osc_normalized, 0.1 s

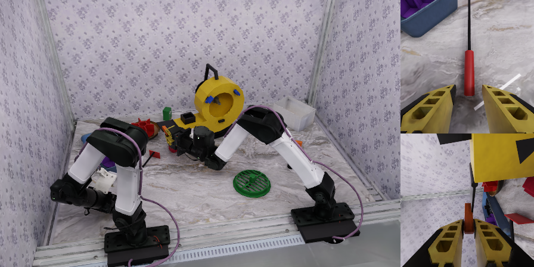R 403 169 128, 78 63 3, -4 10 -99, 14. L 168 387 25, 54 -37 -75, -53 -84 3, 42. Camera -735 226 941, 80 -13 -58, -16 -99 0

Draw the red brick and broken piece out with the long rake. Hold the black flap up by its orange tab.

[0.000, 0.000, 0.000, 0.000, 0.000, 0.000, 1.00, 0.000, 0.000, 0.000, -0.003, -0.005, -0.001, 0.10]
